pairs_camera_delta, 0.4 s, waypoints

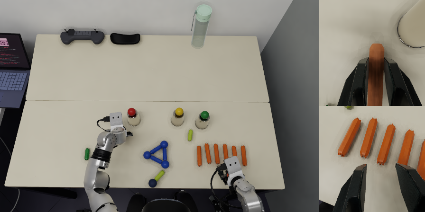R 245 233 934, -24 -30 92, 94 -31 14, 34. L -167 101 1035, -8 -8 99, 99 -14 7, 17. Camera 1020, -1 -42 -91

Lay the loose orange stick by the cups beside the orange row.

R: position x=+0 y=+0 z=+0 rotation rx=-0.1 ry=+0.0 rz=+0.0 grip=+1 | L: position x=+139 y=+10 z=-34 rotation rx=+4.0 ry=+3.7 rz=+2.8 grip=-17
